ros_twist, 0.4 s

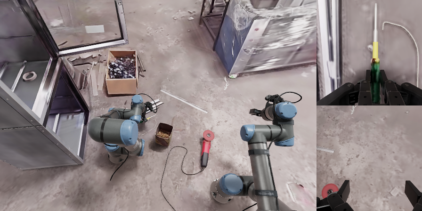R 379 -443 424, 48 -1 -88, -1 -100 1, 88. L 319 307 44, 8 -6 -99, -63 -77 0, 18. Camera -365 -62 1357, 54 19 -82, 33 -94 0

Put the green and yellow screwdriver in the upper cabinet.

right_twist: {linear: {x: 0.000, y: 0.000, z: 0.000}, angular: {x: 0.00, y: 0.00, z: 0.00}}
right_gripper: {position: 0.088}
left_twist: {linear: {x: 0.011, y: 0.010, z: 0.023}, angular: {x: 0.00, y: -0.01, z: 0.00}}
left_gripper: {position: 0.000}
